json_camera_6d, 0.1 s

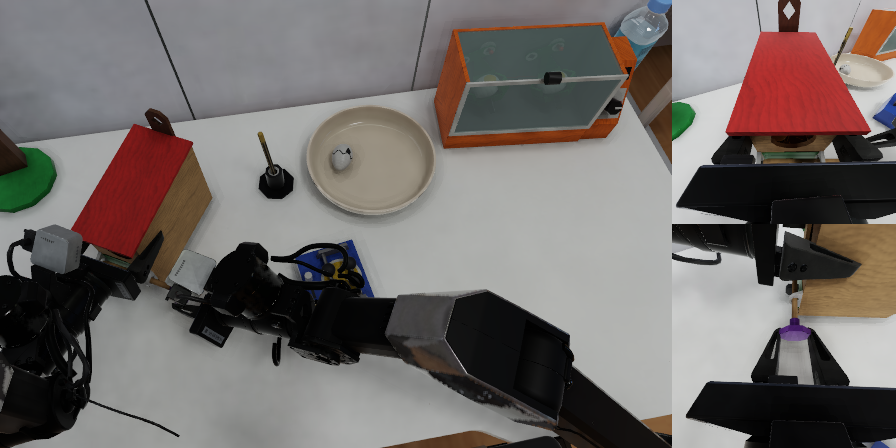R -202 95 649, -83 -5 56, 33 -84 42, 36. L -279 9 642, 33 -74 58, 94 29 -16, 84. Camera 673, 0 -45 -89
{"right": {"position": [-0.202, 0.095, 0.649], "rotation": [-0.448, -0.535, -0.716, 0.332, -0.843, 0.423], "gripper": 0.036}, "left": {"position": [-0.279, 0.009, 0.642], "rotation": [0.053, -0.603, -0.796, 0.943, 0.292, -0.158], "gripper": 0.084}}

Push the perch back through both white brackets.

{"right": {"position": [-0.208, 0.093, 0.650], "rotation": [-0.447, -0.534, -0.717, 0.329, -0.844, 0.424], "gripper": 0.030}, "left": {"position": [-0.279, 0.009, 0.642], "rotation": [0.053, -0.603, -0.796, 0.943, 0.293, -0.158], "gripper": 0.050}}
